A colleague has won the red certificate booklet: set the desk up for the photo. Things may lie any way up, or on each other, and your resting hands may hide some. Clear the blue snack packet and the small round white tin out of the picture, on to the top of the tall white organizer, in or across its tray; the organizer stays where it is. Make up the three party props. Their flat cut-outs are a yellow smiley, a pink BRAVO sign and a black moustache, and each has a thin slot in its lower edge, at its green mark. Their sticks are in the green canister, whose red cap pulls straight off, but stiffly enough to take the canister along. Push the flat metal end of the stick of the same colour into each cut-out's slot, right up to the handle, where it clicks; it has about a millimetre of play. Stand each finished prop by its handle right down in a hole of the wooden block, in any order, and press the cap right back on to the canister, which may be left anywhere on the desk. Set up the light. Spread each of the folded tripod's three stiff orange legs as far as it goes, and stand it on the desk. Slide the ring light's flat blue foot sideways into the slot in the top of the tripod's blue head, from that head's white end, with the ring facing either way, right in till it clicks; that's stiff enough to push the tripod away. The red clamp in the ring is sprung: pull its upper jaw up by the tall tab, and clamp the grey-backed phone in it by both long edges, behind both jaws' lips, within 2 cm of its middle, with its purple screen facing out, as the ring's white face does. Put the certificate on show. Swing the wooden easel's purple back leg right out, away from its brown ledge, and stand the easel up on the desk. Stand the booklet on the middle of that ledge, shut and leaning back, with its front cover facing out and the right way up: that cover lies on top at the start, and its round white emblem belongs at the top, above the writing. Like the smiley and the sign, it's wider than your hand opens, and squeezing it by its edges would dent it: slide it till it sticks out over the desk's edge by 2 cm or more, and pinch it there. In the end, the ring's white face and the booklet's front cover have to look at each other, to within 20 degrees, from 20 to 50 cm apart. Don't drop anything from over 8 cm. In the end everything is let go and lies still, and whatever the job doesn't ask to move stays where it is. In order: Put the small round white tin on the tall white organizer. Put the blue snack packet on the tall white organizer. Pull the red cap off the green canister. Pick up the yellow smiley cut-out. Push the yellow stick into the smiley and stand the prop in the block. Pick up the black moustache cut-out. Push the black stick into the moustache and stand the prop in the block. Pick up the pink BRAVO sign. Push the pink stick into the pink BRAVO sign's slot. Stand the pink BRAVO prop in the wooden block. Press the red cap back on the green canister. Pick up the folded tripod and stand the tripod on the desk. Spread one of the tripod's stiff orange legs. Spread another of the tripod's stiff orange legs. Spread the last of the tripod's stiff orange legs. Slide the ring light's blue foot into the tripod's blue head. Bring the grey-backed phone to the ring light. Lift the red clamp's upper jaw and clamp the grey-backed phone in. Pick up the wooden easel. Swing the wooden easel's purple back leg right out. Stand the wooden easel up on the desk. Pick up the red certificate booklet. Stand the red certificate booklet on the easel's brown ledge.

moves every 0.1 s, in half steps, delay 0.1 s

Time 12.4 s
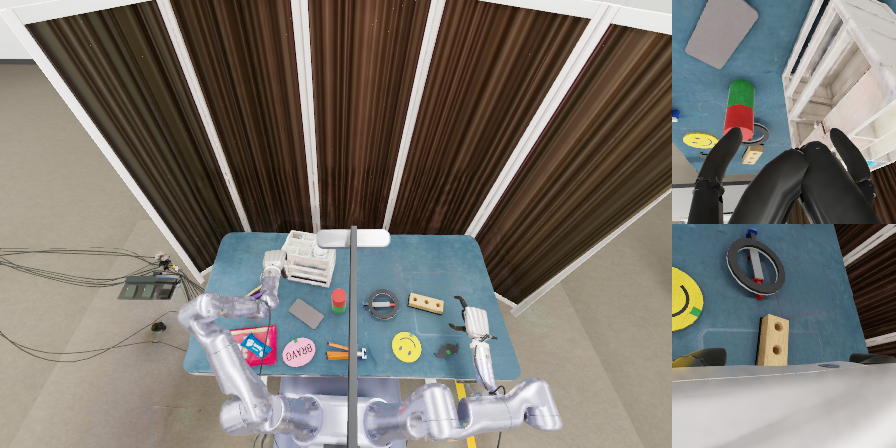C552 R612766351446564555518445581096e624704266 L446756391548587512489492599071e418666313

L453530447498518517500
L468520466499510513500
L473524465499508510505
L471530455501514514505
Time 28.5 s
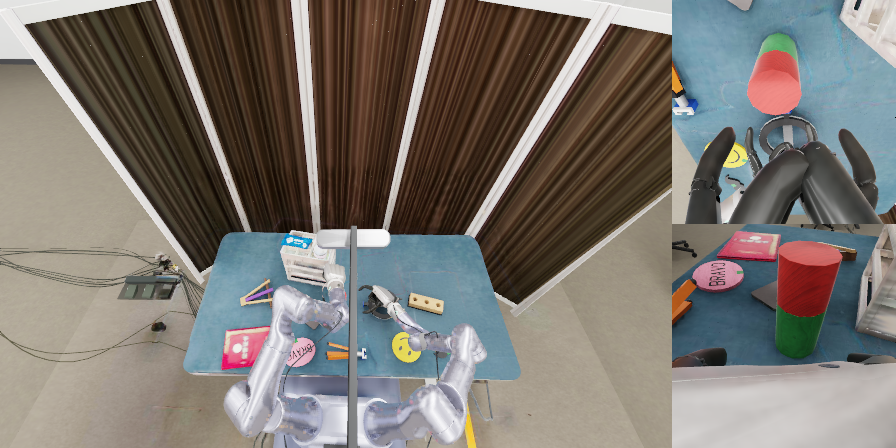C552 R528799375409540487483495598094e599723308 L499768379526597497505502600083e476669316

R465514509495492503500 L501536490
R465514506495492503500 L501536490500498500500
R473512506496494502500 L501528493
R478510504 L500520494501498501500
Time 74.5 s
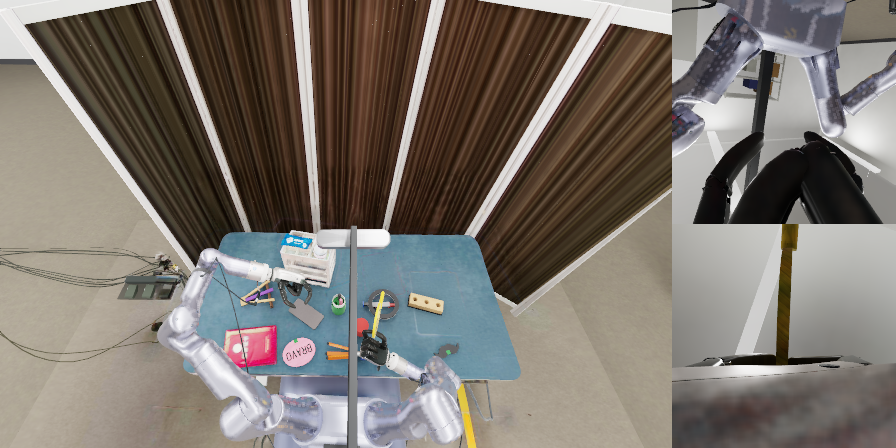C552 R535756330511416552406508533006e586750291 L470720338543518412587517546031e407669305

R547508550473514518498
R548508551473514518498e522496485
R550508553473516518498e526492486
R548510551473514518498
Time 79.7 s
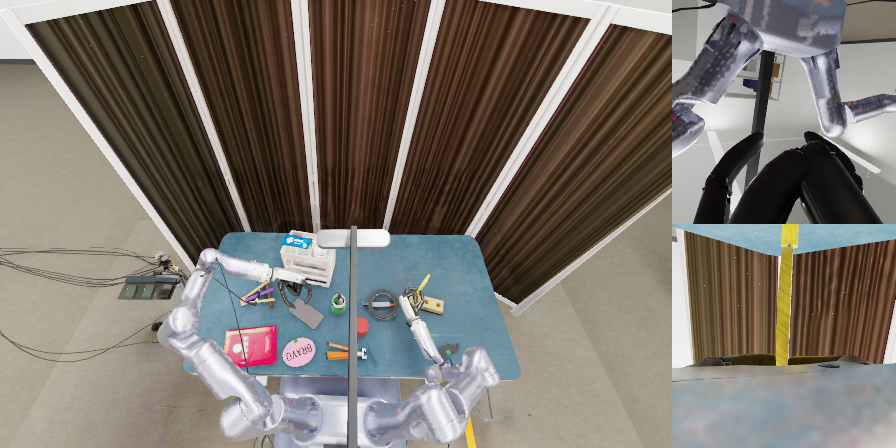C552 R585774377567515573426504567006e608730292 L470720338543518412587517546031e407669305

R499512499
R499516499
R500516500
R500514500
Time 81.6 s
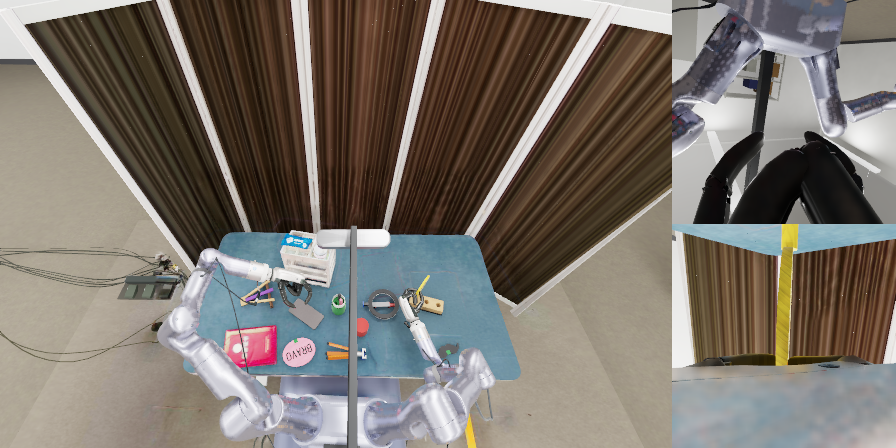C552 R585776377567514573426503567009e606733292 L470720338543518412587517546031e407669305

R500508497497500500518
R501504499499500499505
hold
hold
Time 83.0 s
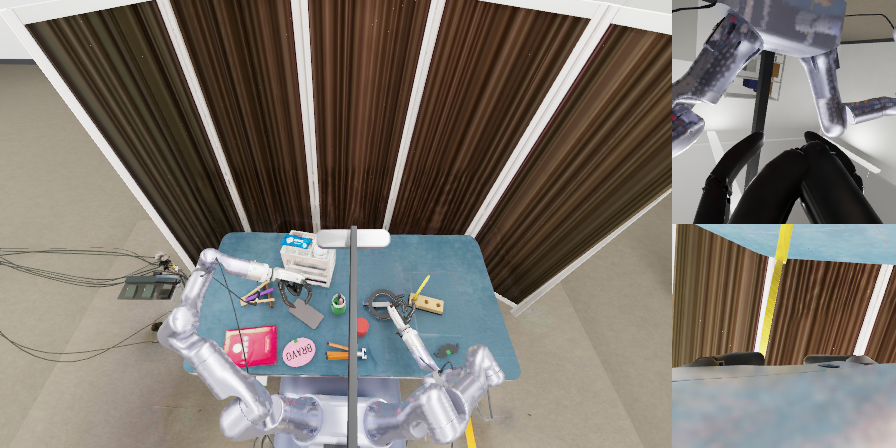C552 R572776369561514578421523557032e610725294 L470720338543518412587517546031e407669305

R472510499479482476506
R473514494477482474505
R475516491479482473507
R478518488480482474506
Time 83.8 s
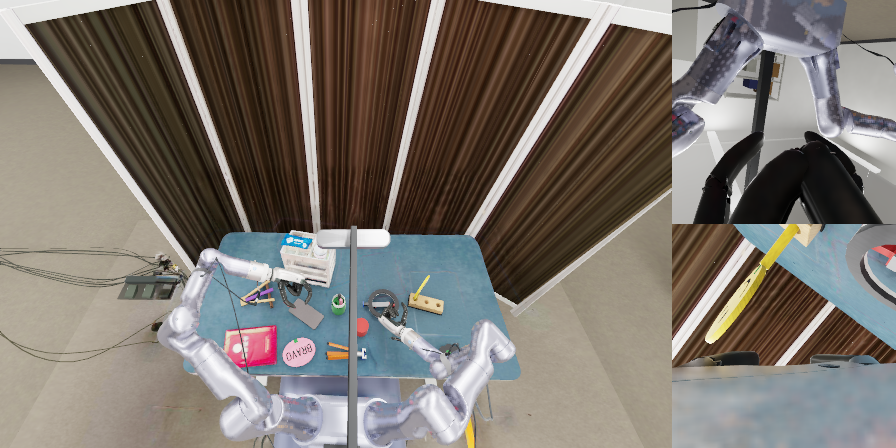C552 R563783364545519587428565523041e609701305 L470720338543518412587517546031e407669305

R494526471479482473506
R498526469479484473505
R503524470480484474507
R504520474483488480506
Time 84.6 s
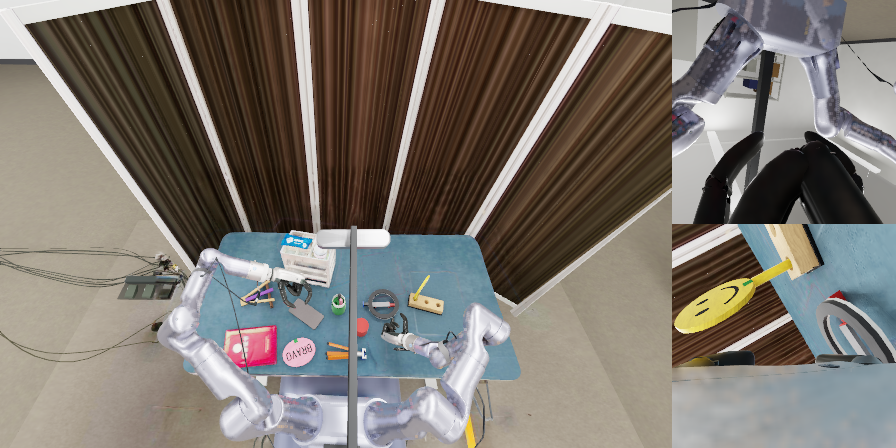C552 R563792354535528589450586493049e601687311 L470720338543518412587517546031e407669305

R505508488493494493500e499490499
R505508488494494492500e499490499
R504506490494496492500
R502504491494498495500
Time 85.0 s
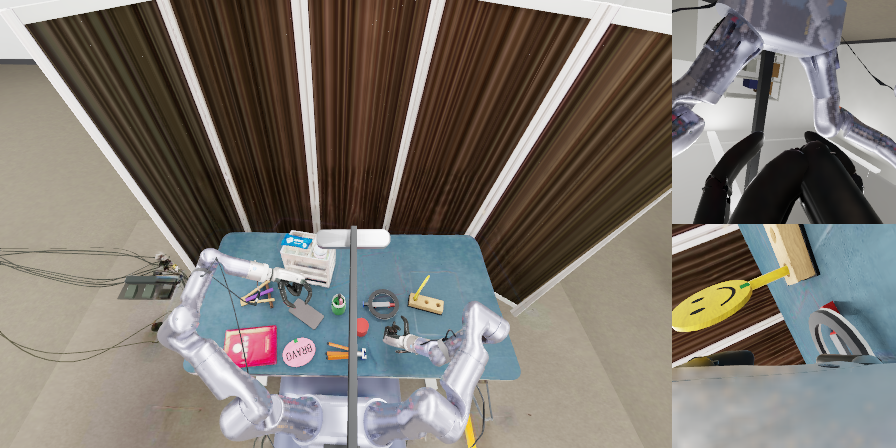C552 R564793351533530589456589486050e599685312 L470720338543518412587517546031e407669305

R500502497
hold
hold
hold
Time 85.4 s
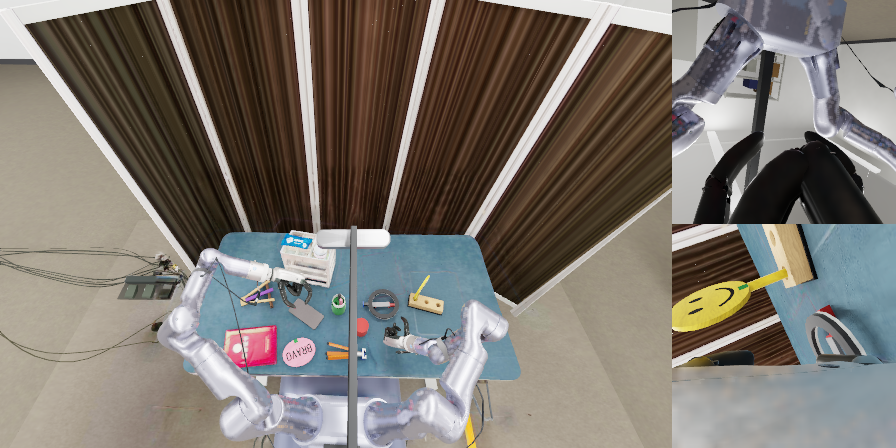C552 R564794351533531589458589484050e597683312 L470720338543518412587517546032e407669305

R508510483491492489506
R517520467482486478506
R525522460479484473507
R526520462479484473506
R529520462479484473507
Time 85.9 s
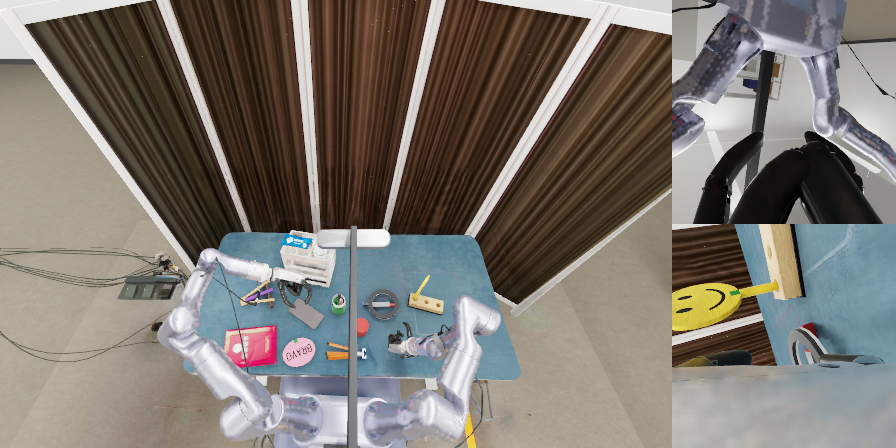C552 R568798345530537588474592470054e591679315 L470720338543518412587517546032e407669305

R532520461479484473506
R535518464479484473506
R538516467479482473505
R539514468477482474507
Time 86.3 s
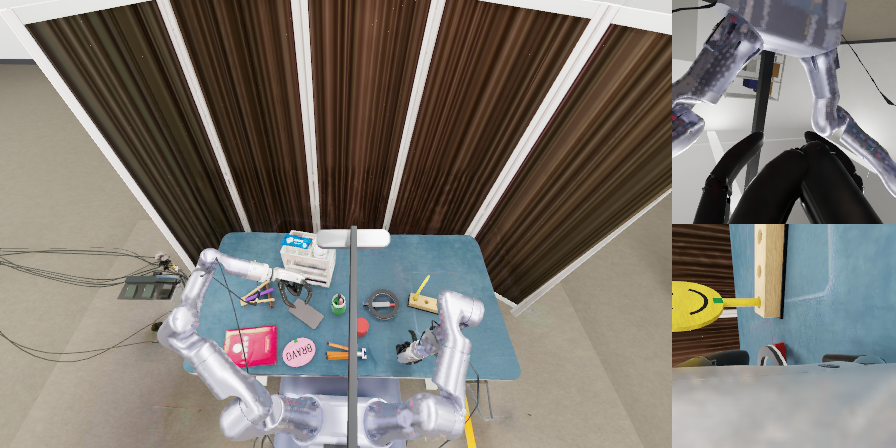C552 R575801337528545585496589454058e581676319 L470720338543518412587517546032e407669305

R541514470477484474506
R541512472479484473507
R544510472479484473506
R545510476477482474507
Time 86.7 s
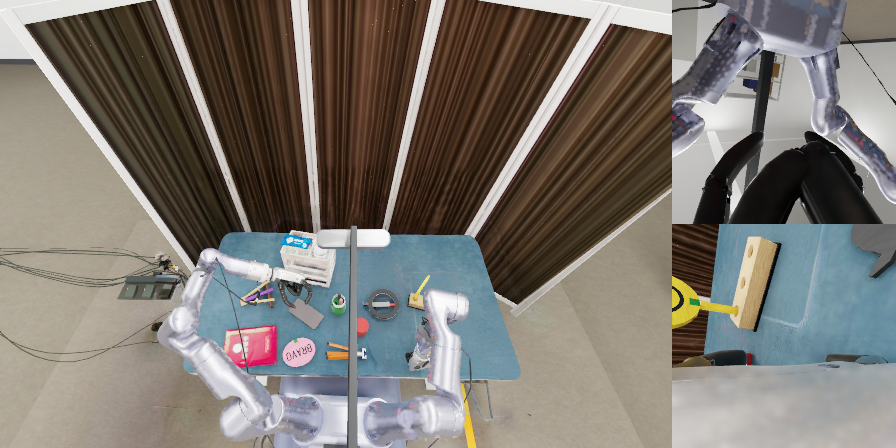C552 R584804330527553580519579441063e573677321 L470720338543518412587517546032e407669305

R547510478477482474505
R546508482477484474500
R546506485476484473500
R546506488477484474500
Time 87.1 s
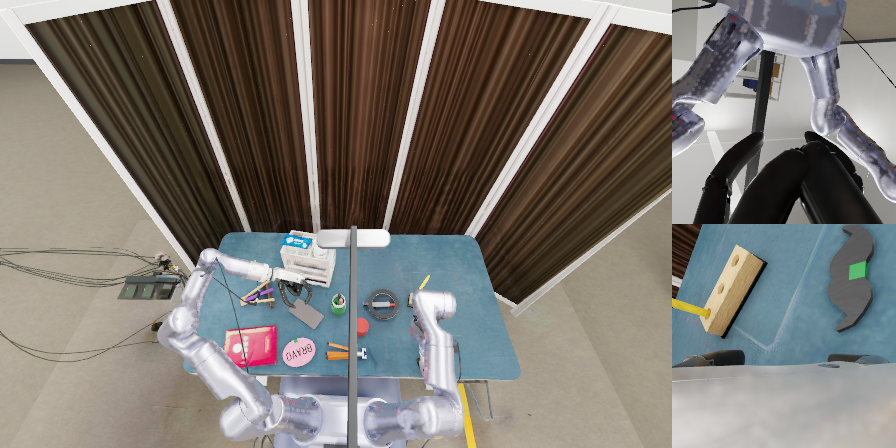C552 R594806326529561574540563433066e567681324 L470720338543518412587517546032e407669305

R545506489476484476500
R546506493476482476505e467542510
R547506496477484474505e464548510
R547506499476486473500
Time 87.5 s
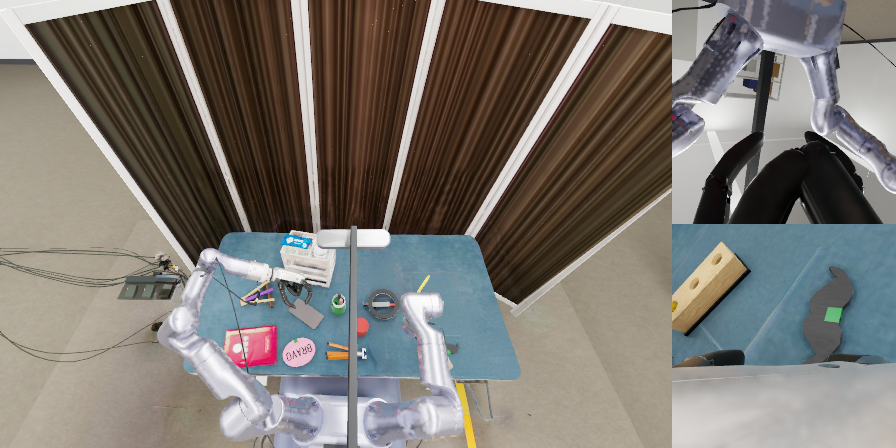C552 R604807325531567567559542431067e561688326 L470720338543518412587517546032e407669305

R544506502475484474500
R527504497486492485500
R523504499488492486500
R527504506484490485500
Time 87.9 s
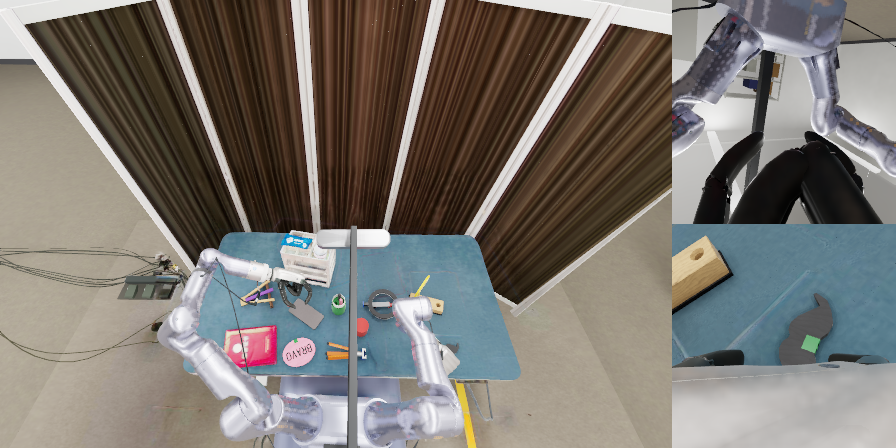C552 R611808326536571561570523432067e557698327 L470720338543518412587517546032e407669305

R527504506485490487500
R518502500492494490500
R513502501493496493500
R513502504491494492500
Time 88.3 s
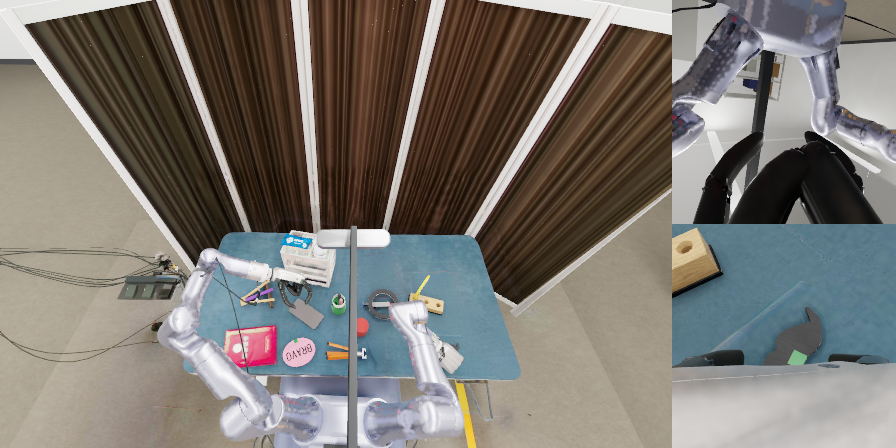C552 R615809327538573557575512435067e556704326 L470720338543518412587517546032e407669305

R516502503492494490500
R516504501491494492500
R516502501491494492500
R516502501494496492500
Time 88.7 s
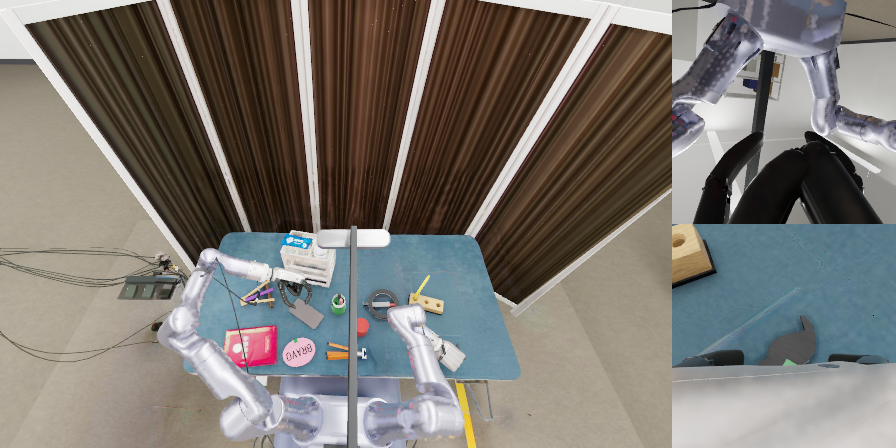C552 R618809328540574554578504438068e556709326 L470720338543518412587517546032e407669305

R510502501496498496500
hold
hold
hold
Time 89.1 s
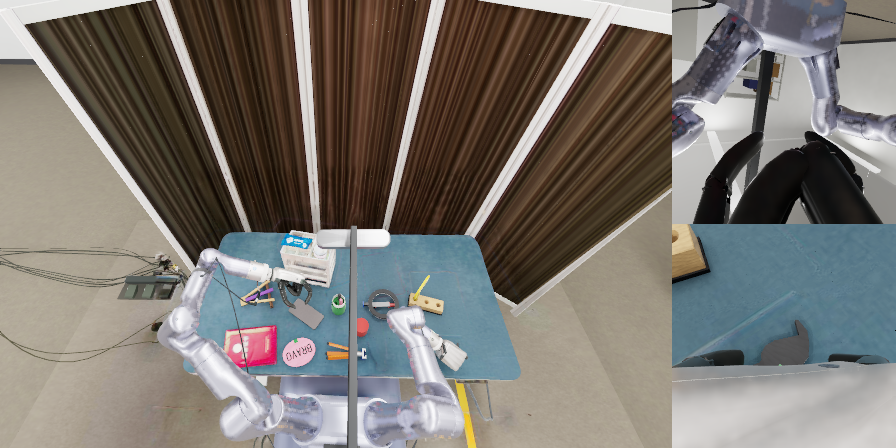C552 R619809328541574553579500439068e556712325 L470720338543518412587517546032e407669305

hold
R505516507
R508530512
R507526507
R507520501
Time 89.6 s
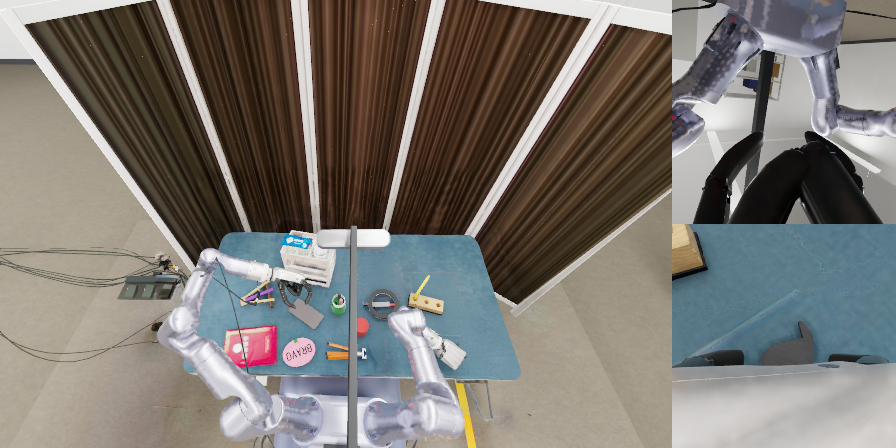C552 R620813330540574553579501439068e557716324 L470720338543518412587517546032e407669305

R507518504
R506518503
R504514504
R501508501
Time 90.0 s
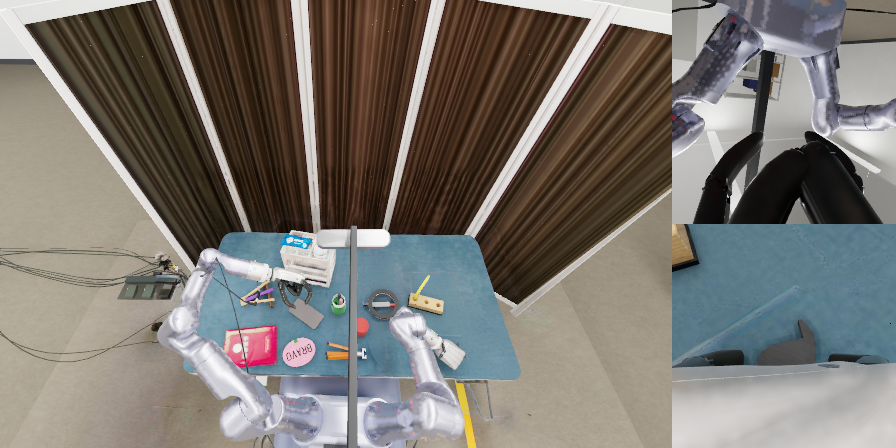C552 R621817331540574553579500439068e559721323 L470720338543518412587517546032e407669305

R501508499
R501512499
R501512499
R501508499501500499488
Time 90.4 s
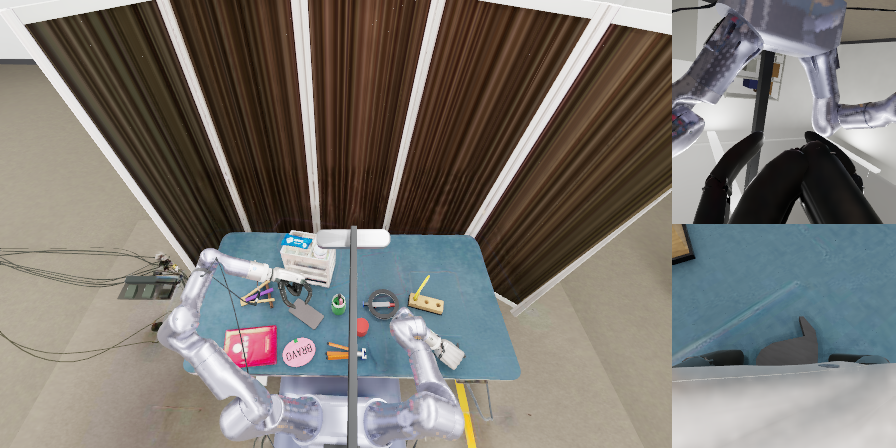C552 R621819331541574553579500439068e559724322 L470720338543518412587517546032e407669305

R501506499500500500488
R501506499500500500460
R500506497500500500460
R500504497499500501460
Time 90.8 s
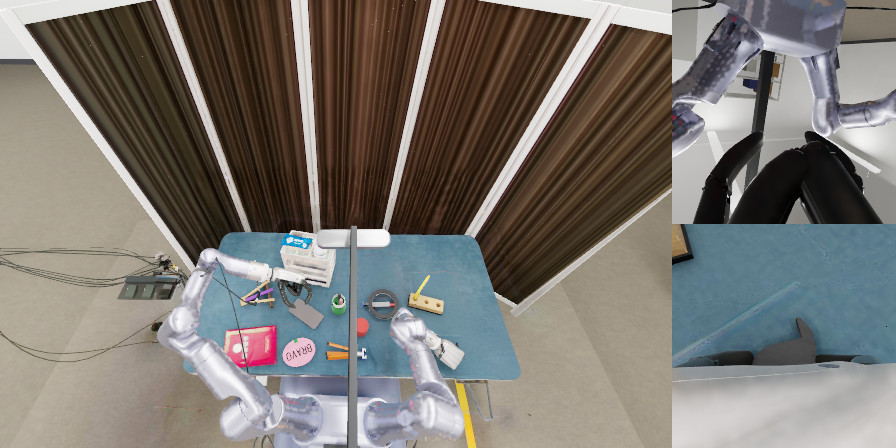C552 R622819332541574553579500439048e559726321 L470720338543518412587517546032e407669305

R500504497499500501460
R500504497500500500460
R498504496
R498504496
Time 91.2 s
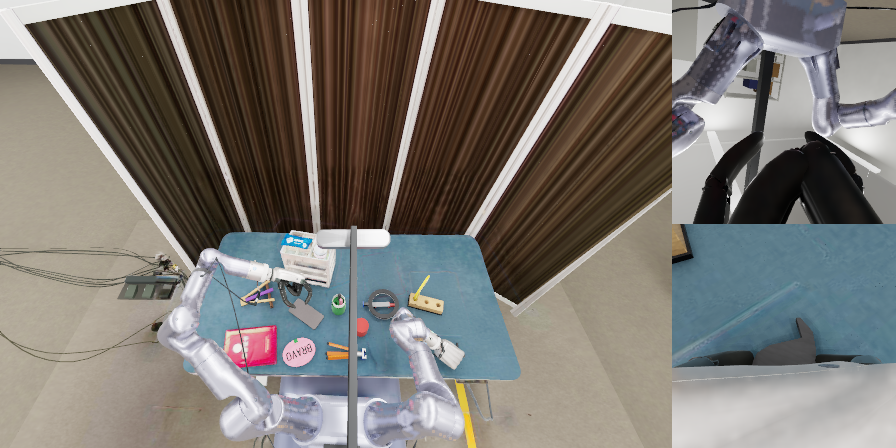C552 R622819332541574553579499439048e559726321 L470720338543518412587517546032e407669305

R498504496
R498504496
R498504496
R498504496
R498504496
R498504496
R498504496
R498504496
R498504496
R498504496
R498504496
R498492496
R498478496
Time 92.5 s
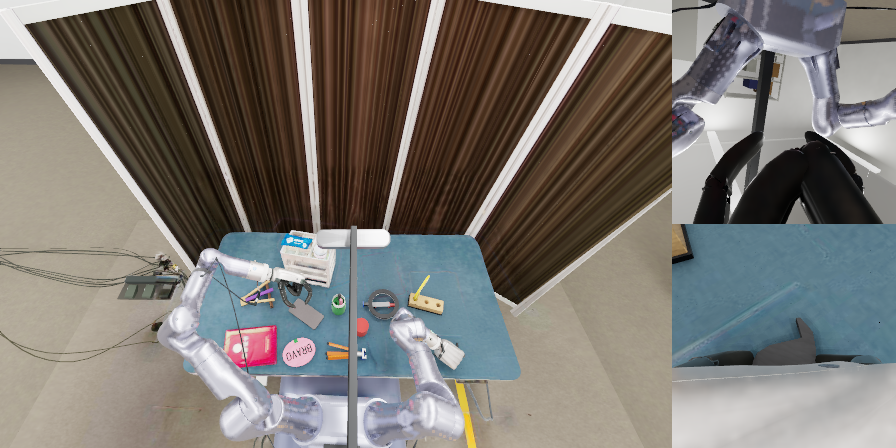C552 R622819331541574553580499439048e559725321 L470720338543518412587517546032e407669305

R497456503
R497440506
R497430506
R497428506
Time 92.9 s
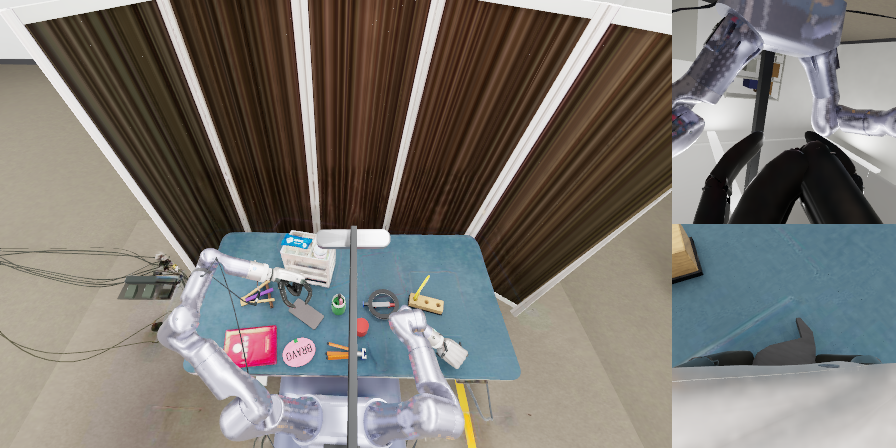C552 R622809330541574553579499439048e558715325 L470720338543518412587517546032e407669305

R499458507
R499488507
hold
hold
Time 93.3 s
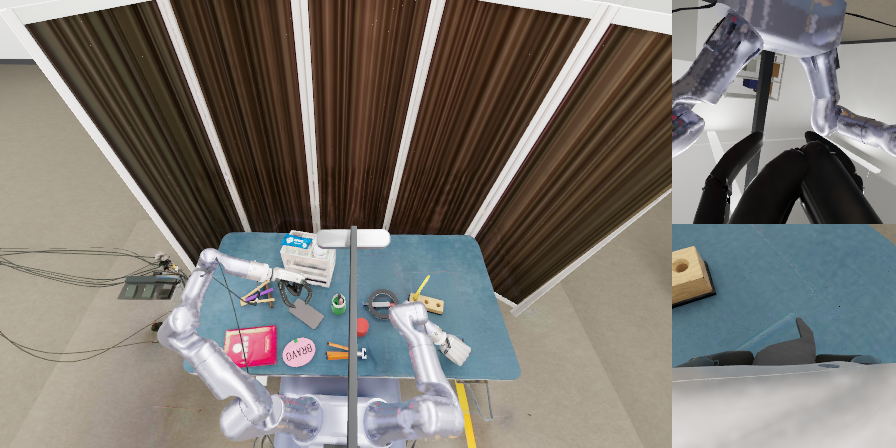C552 R622802331541574553579499439048e556706326 L470720338543518412587517546032e407669305

R500482503501494499490 L511522515510500504500
R502464507503490497490 L521546530520498510500
R502460513503488497490 L526550531522498512500
R502462513501486496490 L526548531522498512500
R503458511501486496490 L527550535525498511500
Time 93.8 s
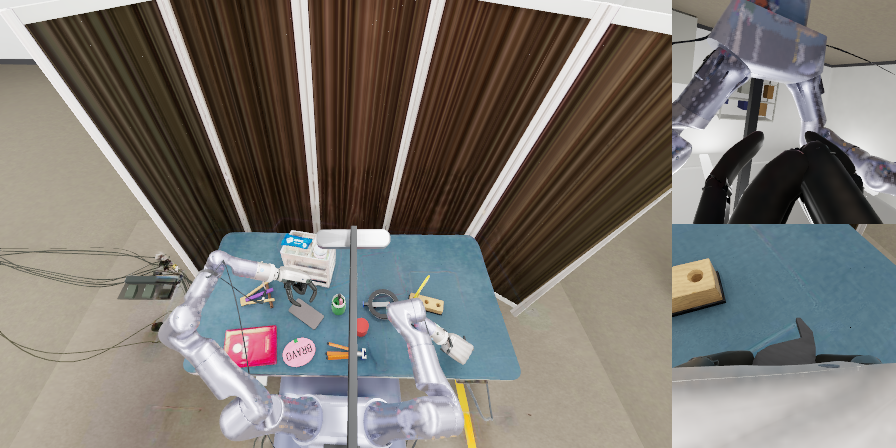C552 R622796332539573556583498445048e553700326 L474728344543532416586516549032e407669305

R502460513501486496490 L527548533522498512500
R502478510501492499490 L529550531522498512500
R499494504 L530554532525498511500
L527548530522498509500
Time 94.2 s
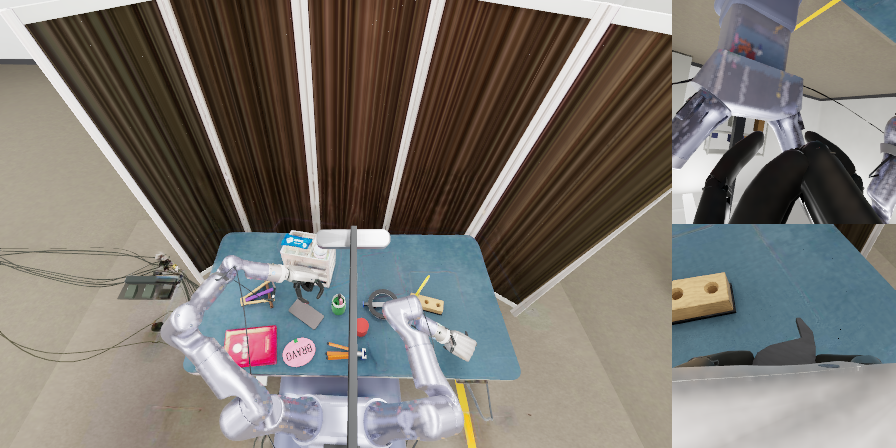C552 R622790334536572559587497451048e550695326 L479739351540550424583514553032e408669306

L527550533522498512500
L529554534523498513500
L530550530522498509500
L530550530522498509496
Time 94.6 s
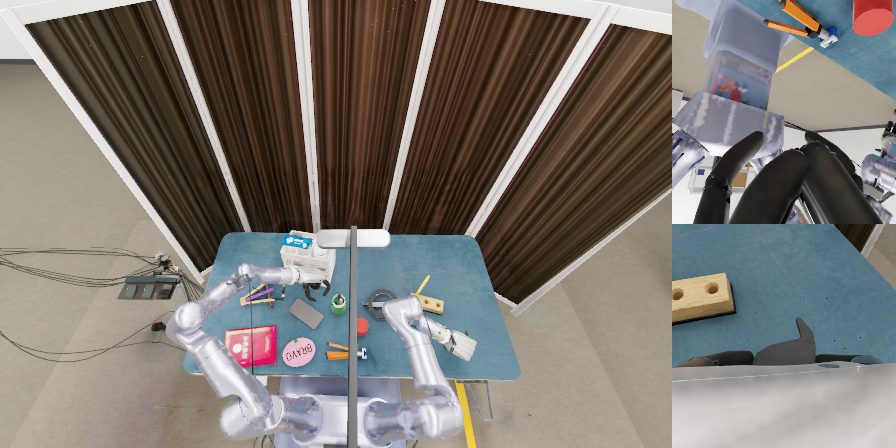C552 R622790334536572559587497451048e550695326 L484749358537566434581512557032e409672308

L530554532522498512500
L530550530522498512500
L528552528522498512500
L530556530523498510500
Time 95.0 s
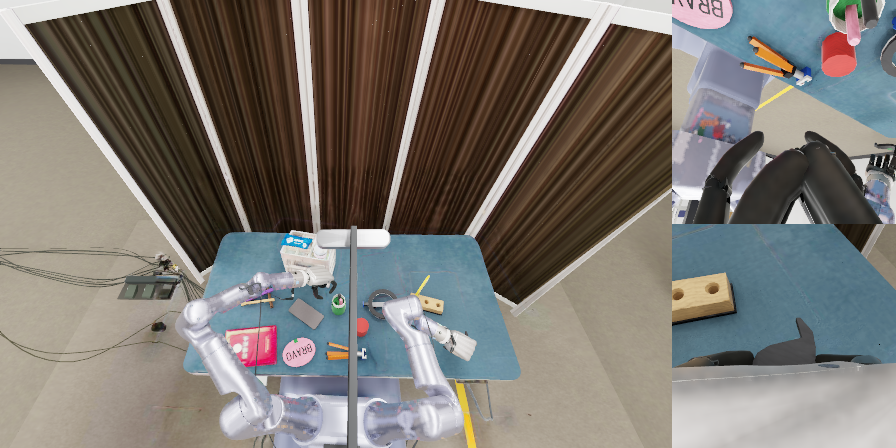C552 R622790334536572560587497451048e550695326 L489760365532578447579509560032e411676313

L528552528522500512500
L530552527522500512500
L531552531523498510500
L530552524519498509500
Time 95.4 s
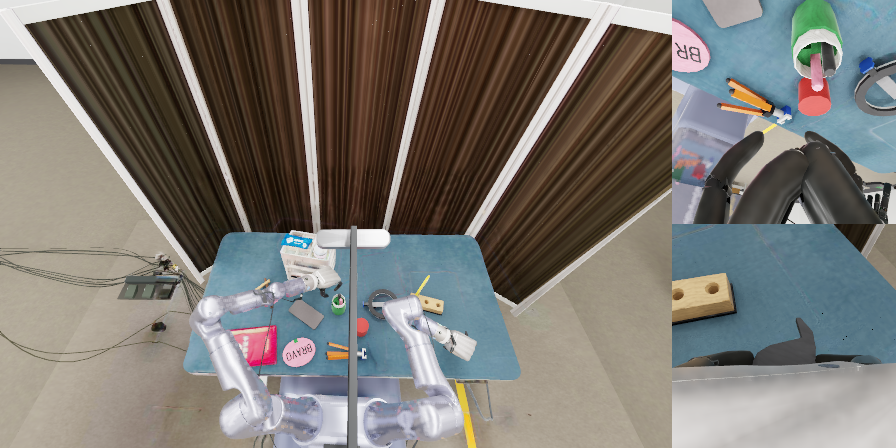C552 R622790334536572560587497451048e550695326 L494770372525589462578505563032e416683318

L519532512510500507500
L516524512509500505500
L512524519512498505500
L515526513512500505500
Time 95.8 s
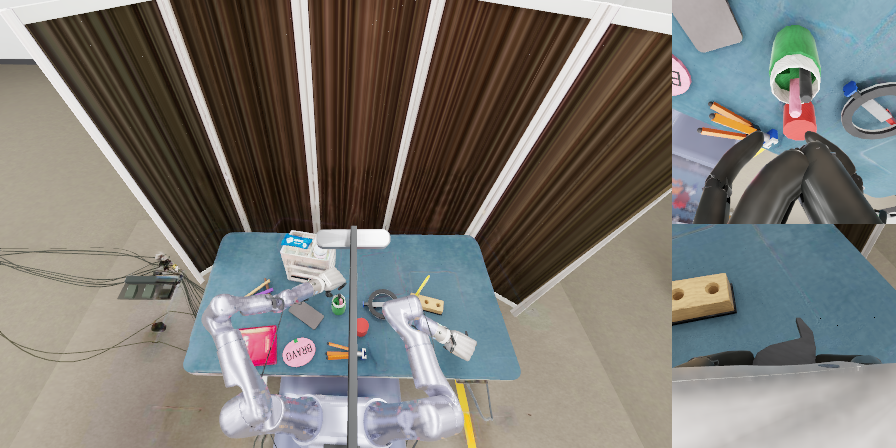C552 R622790334536572560587497451048e550695326 L498777376521593471577502564032e420689322

L512522511509500505500
L509518508506500503500
L507514507506500503500
L506512505
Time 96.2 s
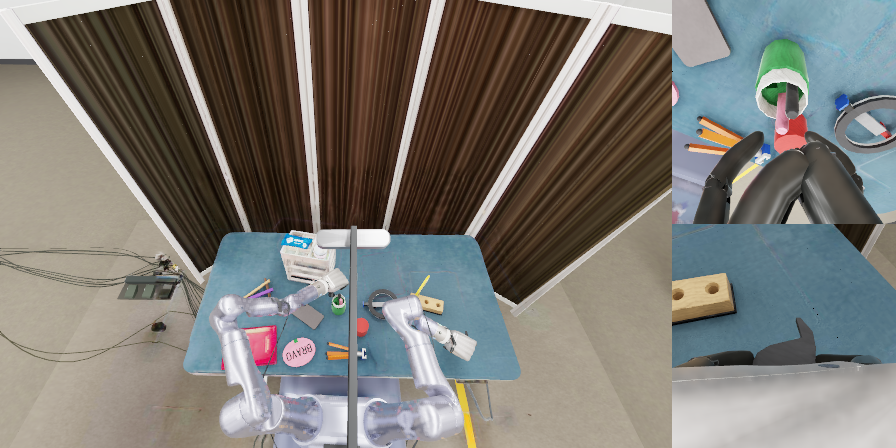C552 R622790334536572560587497451048e550695326 L500781378519595476577501564032e423694323

L506510508506500503500
L506512508506500503500
L506512505506500503500
L503506503
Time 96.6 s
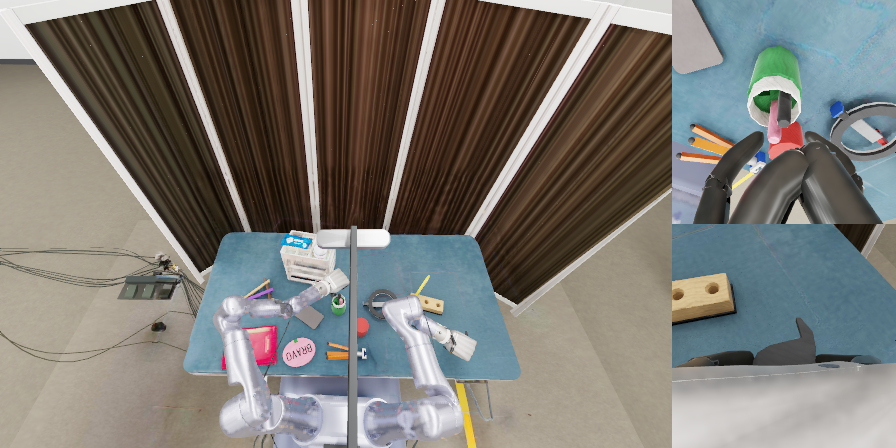C552 R622790334536572560587497451048e550695326 L501783380517596480577500564032e425696324

hold
hold
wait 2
L503516497500498500500
L504526496
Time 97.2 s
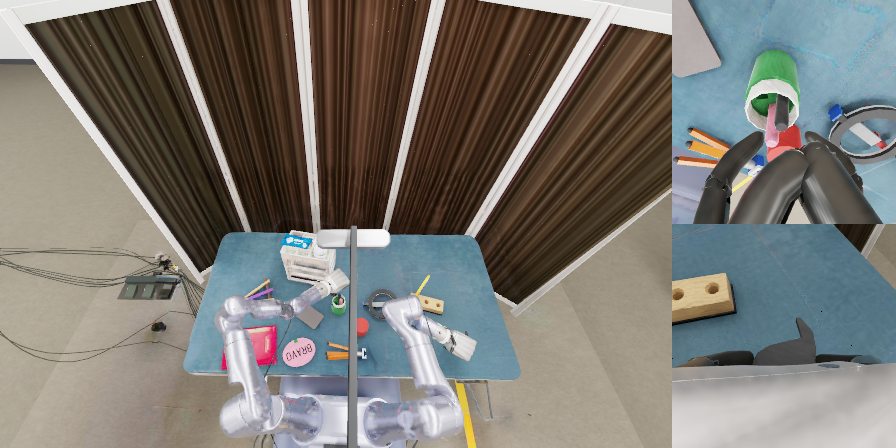C552 R622790334536572560587497451048e550695326 L502784380517597481577499564032e426698324

L504530493
L501524496499498501500
L500518497
L500510500
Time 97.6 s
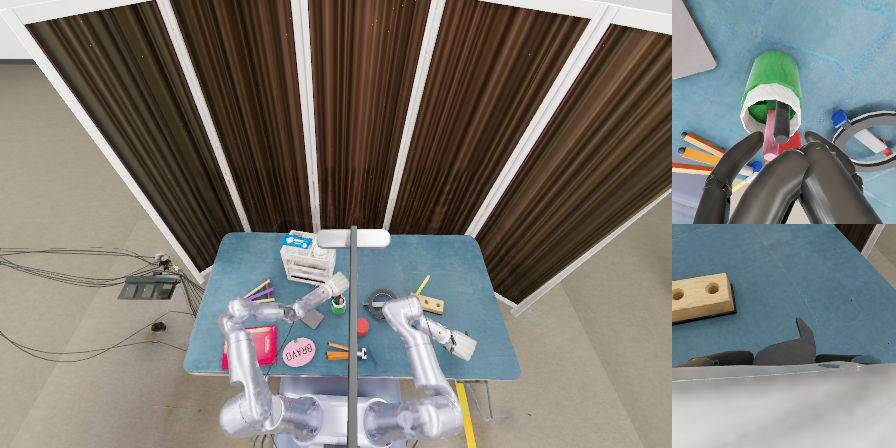C552 R622790334536572560587497451048e550695326 L502789379517597481576500565032e427701325

L500508500
L501512499
L500514497
L500516497
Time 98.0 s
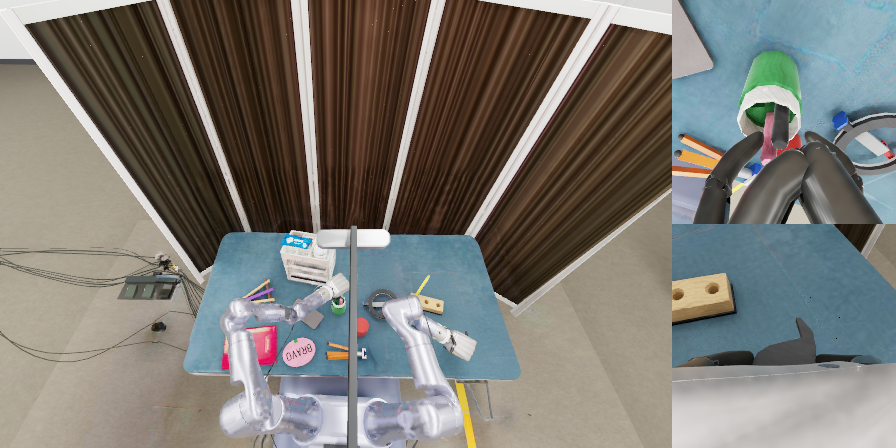C552 R622790334536572560587497451048e550695326 L503791378517597481576500565032e428703325

L497510500499498499500
L497506500499498499470
L499502501500498500470
L501500501500498500493
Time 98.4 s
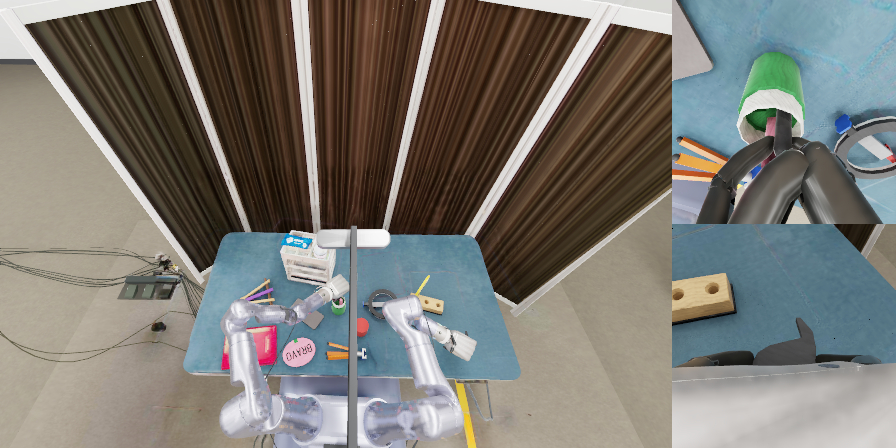C552 R622790334536572560587497451048e550695326 L503793378517597480576500565011e428705324

L500500500500500500493
L500500500500500500493
hold
hold
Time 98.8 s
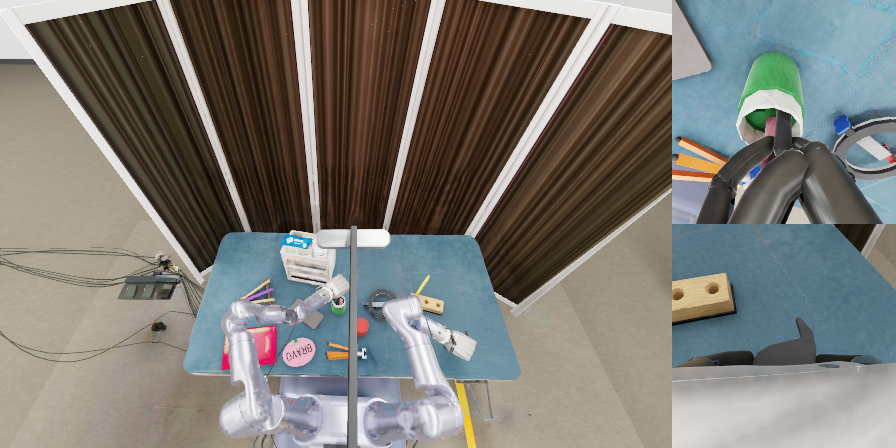C552 R622790334536572560587497451048e550695326 L503793378517597481576500566011e428704325

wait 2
L500486500
L500472500
L500452503
L497442503
L497426506
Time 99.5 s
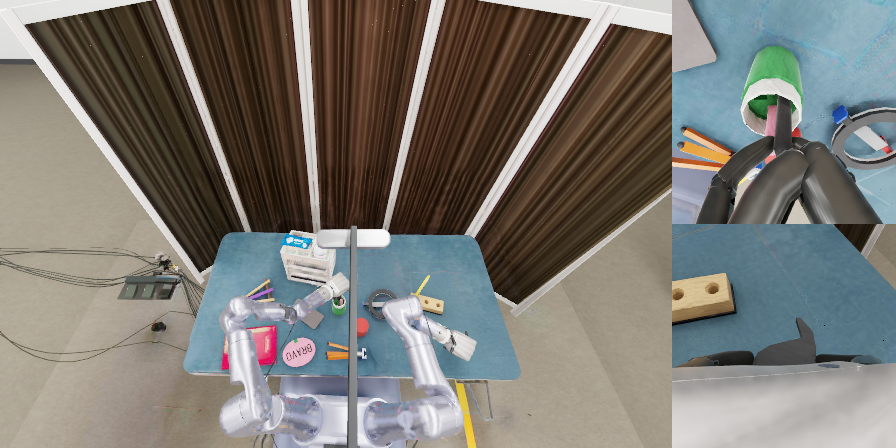C552 R622790334536572560587497451048e550695326 L503786378517596480575500566011e428698325

L497414506
L497408506
L497408506
L497444506
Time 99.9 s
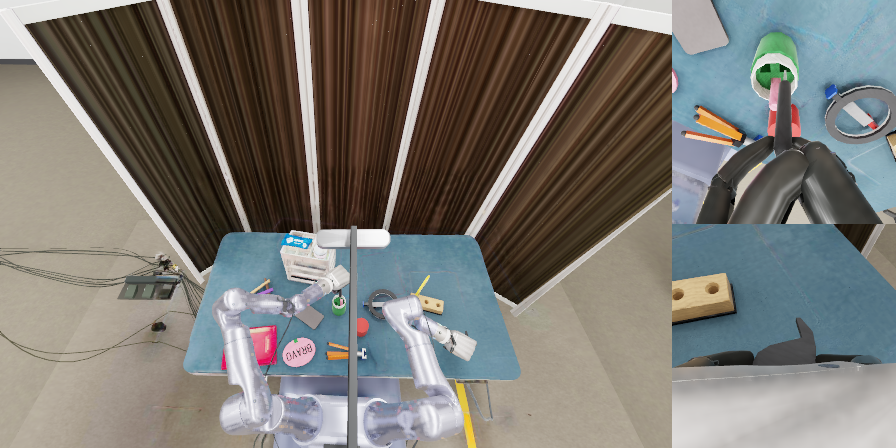C552 R622790334536572560587497451048e550695326 L503770378517596480575500566011e429683324

L499478504
hold
hold
hold
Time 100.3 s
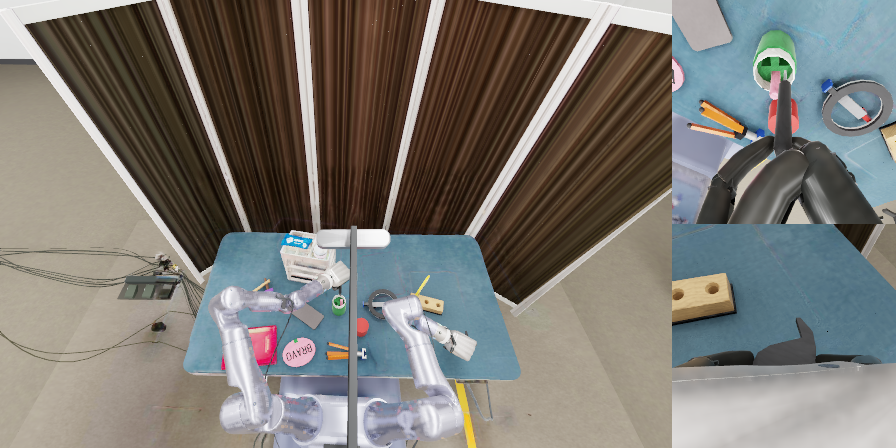C552 R622790334536572560587497451048e550694326 L503766378517597481575500566011e429678323

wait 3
R472500499501502511490 L499498499511504502493
R440498498500506521490 L498498496522508506493
R433498499500506524490 L500500494522508506493
R435496498500506524490 L500500494523508504493
R430496497499506526490 L498500496524508506493
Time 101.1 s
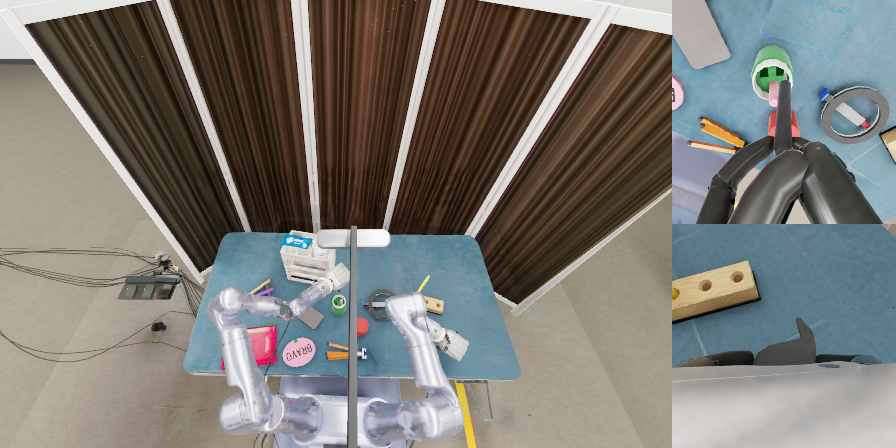C552 R612789333528576558585509448048e551687325 L502765378512599494579494561011e427680323

R435498498498506523490 L500502494522508506493
R436498496498506523490 L500500494522508506493
R430498497499506526490 L498500493524508506493
R435496498500506524490 L500502492522508506493
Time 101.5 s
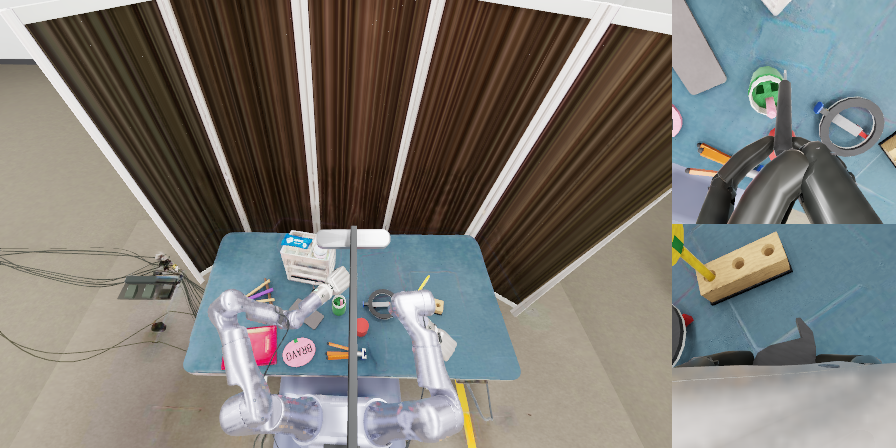C552 R598789333516581556580523445048e554679323 L502764377508599511583488555011e426685324

R436496496500506524490 L498504490522508506493
R432496495499506526490 L495502490523508507493
R436498496497504524490 L495504490522508506493
R435498495497506524490 L492502488522508506493
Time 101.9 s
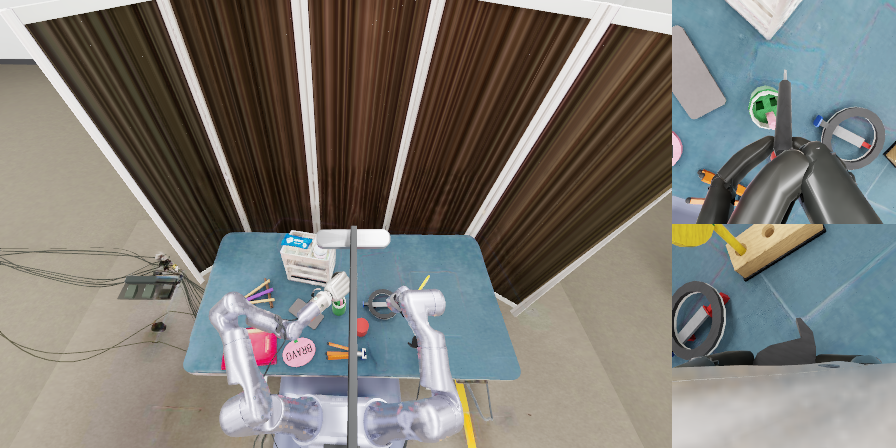C552 R584788332503583555573536442048e558673321 L501764376503596527587484547011e425691324

R430498497499508526490 L488502484522508509493
R435498498500506524490 L489504485519508509493
R438496498500506524490 L486504482520510507493
R432496495499506526490 L481502480522510509493
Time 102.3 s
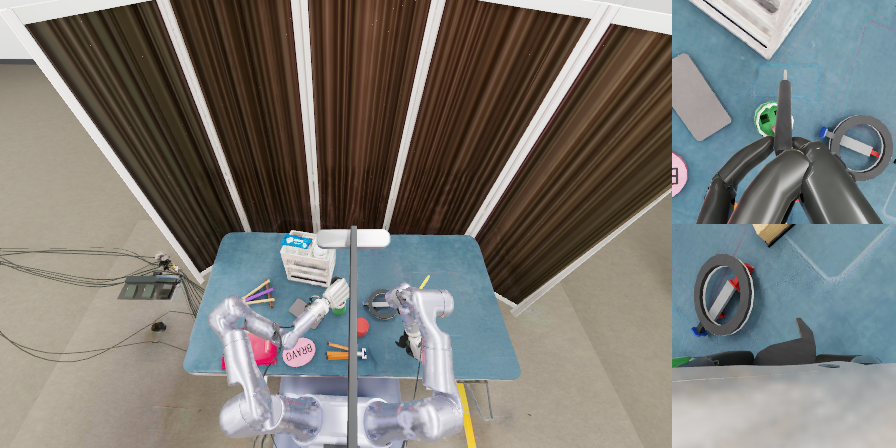C552 R571788332490583555563548439048e562671320 L499763373500591542591483538011e424696323

R436498496498506523490 L481504480519508509493
R436498496499506526490 L480504477519510509493
R431498499500506527490 L476506473520512510493
R436498499500506524490 L476506476519510512493
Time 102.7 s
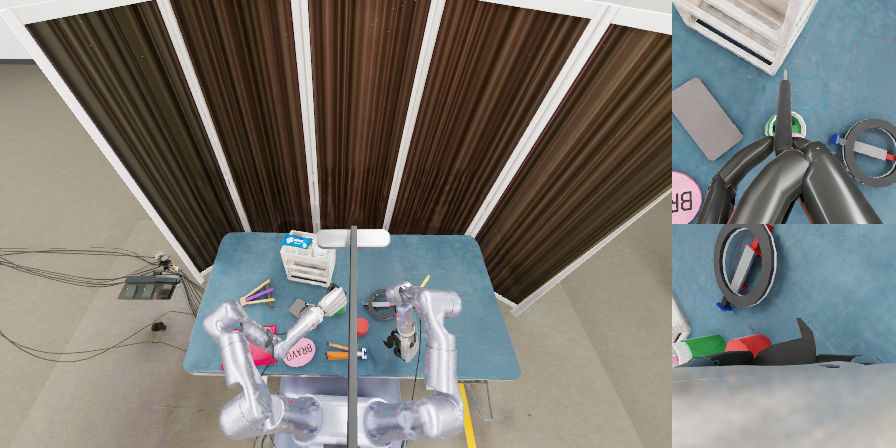C552 R557787331478581555551557436048e566670319 L495764369497583556595484528011e420701322

R435498495497504524490 L474506472519510512493
R432498495499506526490 L470506465519512512493
R436498499498506523490 L470510465518510510493
R435498498497506524490 L465510461519510512493
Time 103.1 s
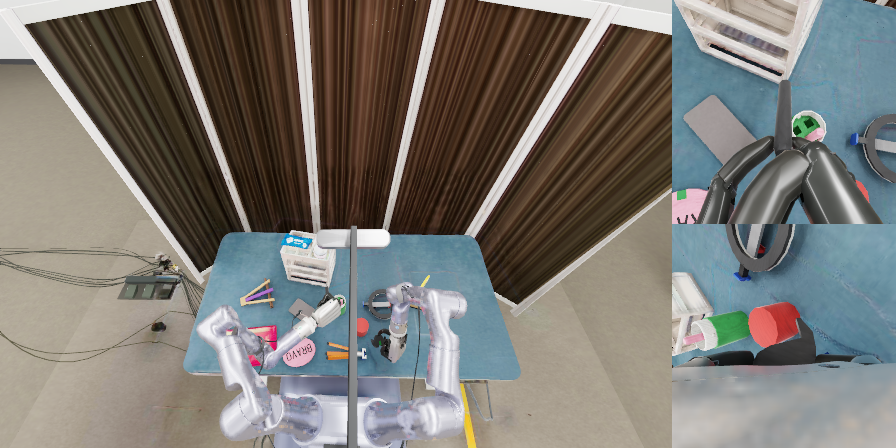C552 R543787330466576555538565434048e570671319 L490765362495574567598490518011e416704319

R432498498497506527490 L462510452518512513493
R438498498499506526490 L464510454515512513493
R436498499500506524490 L462510452516512512493
R430498497499506526490 L459512447518514513493
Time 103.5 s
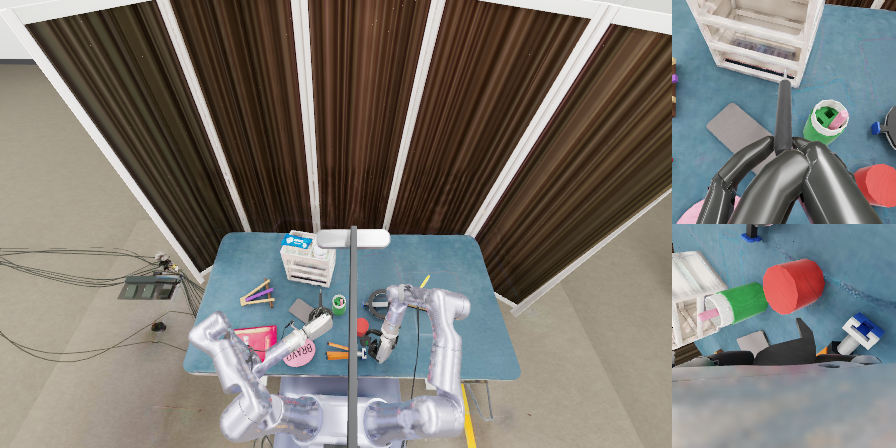C552 R530786330454570556524570432048e574674320 L483766353495564577600497508011e411707315

R435498495497506524490 L462516447516512512493
R439498496498506523490 L465514447516512512493
R436498499498506523490 L464516441515514511493
R435498498497506524490 L465516437515514511493
